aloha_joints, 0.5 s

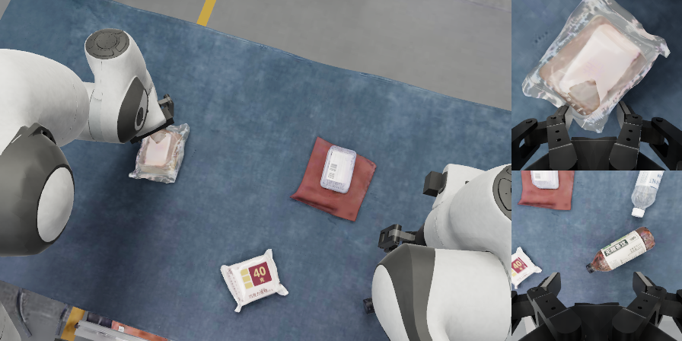R joints 19 -38 -20 -159 -15 122 -33, 334 -255 254, 0 0 -100, -1 -100 0, 85. L joints 2 25 3 -131 -4 156 99, 520 296 27, -2 -1 -100, -70 72 1, 52. Camera 147 -40 1019, 32 8 -94, 25 -97 0
[0.042, 0.442, 0.044, -2.292, -0.063, 2.714, 1.725, 0.61, 0.340, -0.660, -0.355, -2.781, -0.255, 2.132, -0.583, 1.00]

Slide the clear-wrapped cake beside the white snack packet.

[-0.028, 0.313, -0.001, -2.525, 0.009, 2.835, 1.749, 0.61, 0.340, -0.660, -0.355, -2.781, -0.255, 2.132, -0.583, 1.00]
